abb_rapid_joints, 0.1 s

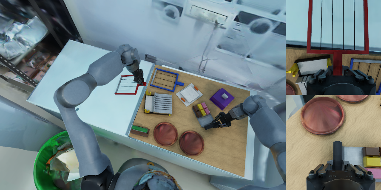R joints -119 -51 59 72 49 36 -71, 479 -289 64, -24 30 -92, 78 63 0, 24. L joints 114 57 -64 -69 115 -13 -66, 582 222 140, 3 -31 -95, 100 8 1, 22. Camera 104 57 1068, 39 14 -91, 33 -95 0
T_ROB_R: MoveAbsJ [-119.0,-50.8,58.5,71.6,49.2,36.3,-70.9], vmax, fine, tool0;
T_ROB_R: g_MoveTo 23.9;
T_ROB_L: MoveAbsJ [113.5,57.2,-63.9,-69.1,115.3,-12.7,-66.3], vmax, fine, tool0;
T_ROB_L: g_MoveTo 22.0;

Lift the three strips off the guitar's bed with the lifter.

T_ROB_R: g_MoveTo 0.0;
T_ROB_L: MoveAbsJ [116.2,62.7,-61.7,-66.7,118.7,-14.6,-65.2], vmax, fine, tool0;
T_ROB_L: g_MoveTo 0.0;
